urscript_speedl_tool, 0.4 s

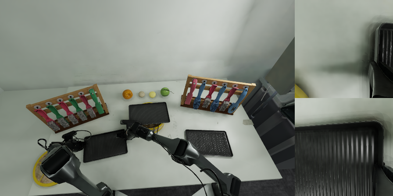R -162 911 393, -38 90 19, 92 35 19, 3. L -422 911 337, 21 90 39, 93 -31 21, 3. Camera 926, -2 79 62, 100 2 0

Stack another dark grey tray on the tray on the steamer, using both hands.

speedl(in_tool([-0.001, 0.005, -0.174, 0.00, 0.00, 0.00]), a=5) # right
rq_move(255) # right
speedl(in_tool([0.002, 0.109, -0.140, 0.00, 0.00, 0.01]), a=5) # left
rq_move(255) # left
